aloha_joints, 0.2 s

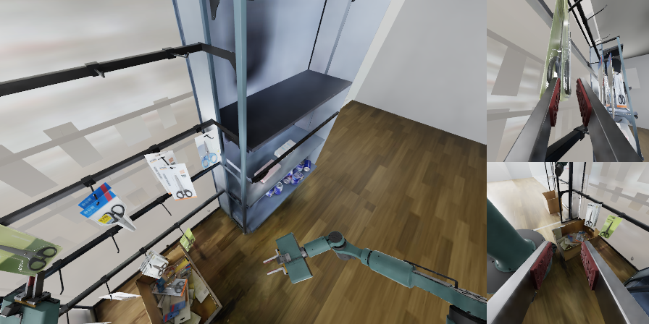R joints 146 -73 12 47 -50 55 -120, 444 -98 621, -23 85 -48, 96 26 0, 30. L joints -88 -74 86 -41 -7 -114 -22, 389 613 799, 76 -11 64, -18 -98 5, 16. Base. Camera 303 0 1383, 68 0 -73, 0 -100 0
[-1.535, -1.287, 1.505, -0.711, -0.129, -1.982, -0.388, 0.19, 2.547, -1.278, 0.209, 0.820, -0.881, 0.953, -2.099, 0.35, 0.000, 0.000, 0.000]

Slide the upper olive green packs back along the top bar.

[-1.593, -1.283, 1.531, -0.635, -0.142, -2.040, -0.397, 0.18, 2.547, -1.278, 0.209, 0.820, -0.881, 0.953, -2.099, 0.35, 0.000, 0.000, 0.000]
